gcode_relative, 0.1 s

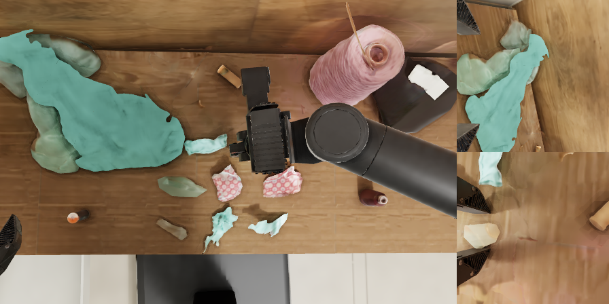R 358 -89 10, 1 0 -100, 9 -100 0, 48. L 270 341 208, 79 -20 -58, -26 -96 -4, 108. Camera 306 -3 708, 7 -4 -100, -1 -100 4

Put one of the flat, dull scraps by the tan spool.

T1 G91 G1 X0.1 Y0.2 Z0.3 A0.0 B0.0 C0.0 S29.5
